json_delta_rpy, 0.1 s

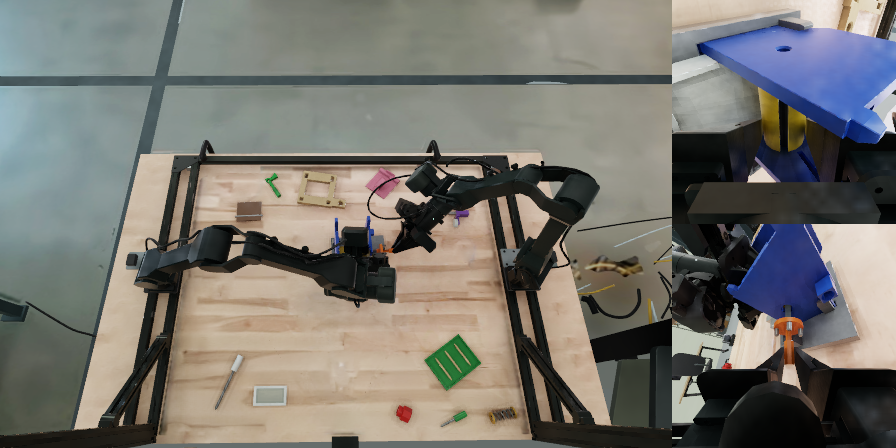R 71 -136 64, -54 68 -50, 71 4 -71, 11. L 57 -42 66, 67 -23 -71, 73 3 68, 35. Camera -302 28 1027, 42 -1 -91, 0 -100 1

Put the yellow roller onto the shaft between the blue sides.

{"right": {"position": {"x": 0.3, "y": 2.0, "z": 0.3}, "grip": 0.00}, "left": {"grip": 0.00}}
